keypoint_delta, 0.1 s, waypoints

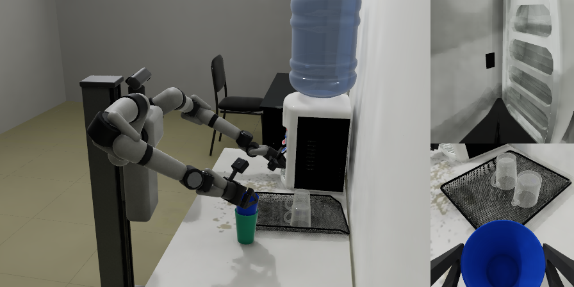R 104 703 1421, 64 50 58, 66 2 -75, 76. L 337 835 1960, 82 56 -16, -55 83 10, 0. Base. Camera 873, 0 34 94, 100 0 0

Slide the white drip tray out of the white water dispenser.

R500520501504501496496501505 L500500499 B500500500
